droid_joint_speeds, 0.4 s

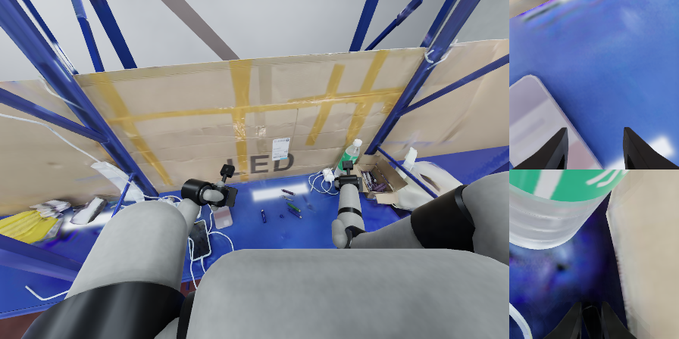R joints -3 -7 26 -81 -33 40 -6, 571 -402 16, 54 -45 -71, -27 -89 37, 11. L joints 19 34 -3 -141 38 73 13, 442 166 111, 53 -18 -83, -29 -96 2, 32. Torso joints 696. Base. Camera 66 62 652, 70 1 -72, 0 -100 -1

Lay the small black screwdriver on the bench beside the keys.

[-0.01, -0.01, 0.01, 0.02, 0.01, 0.00, 0.00, 0.95, 0.00, 0.00, 0.00, 0.00, 0.00, 0.00, 0.00, 0.64, 0.000, 0.000, 0.000, 0.000]
